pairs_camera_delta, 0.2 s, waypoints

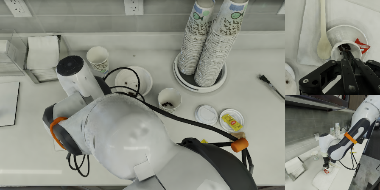R -181 76 892, 1 44 90, -92 35 -17, 7. Camera 893, -1 -45 -89

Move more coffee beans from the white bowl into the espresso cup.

position x=+0 y=+2 z=+1 rotation rx=-0.4 ry=+0.3 rz=-0.2 grip=-7
